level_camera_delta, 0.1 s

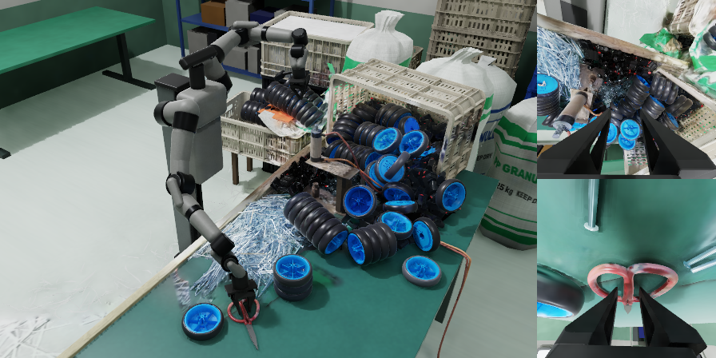R -83 1272 1072, 11 93 -34, 95 0 31, 33. L 146 863 1916, 17 98 9, 32 -14 94, 44. Camera 1287, 0 56 83, 100 0 0

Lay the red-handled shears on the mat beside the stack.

R500499500500500500501 L500500500500500500501
